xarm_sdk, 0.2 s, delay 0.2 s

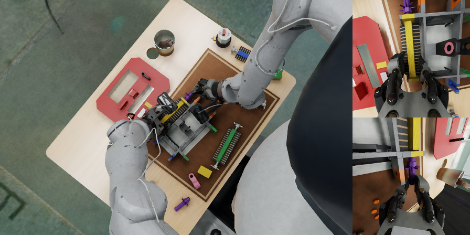R 341 -175 30, 60 19 -78, 80 -11 59, 14. L 364 -18 43, -12 -57 -81, -98 20 0, 30. Camera 224 105 1109, 10 -14 -98, -80 -60 0
right.set_servo_cartesian([341.2, -175.1, 30.4, 143.1, -12.6, 91.6])
right.set_gripper_position(98)
left.set_servo_cartesian([364.2, -17.9, 42.7, 179.9, -35.8, -101.2])
left.set_gripper_position(210)

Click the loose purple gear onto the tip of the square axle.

right.set_servo_cartesian([341.6, -175.2, 31.0, 150.7, -13.4, 89.9])
right.set_gripper_position(0)
left.set_servo_cartesian([362.8, -3.6, 66.6, 179.9, -35.8, -101.2])
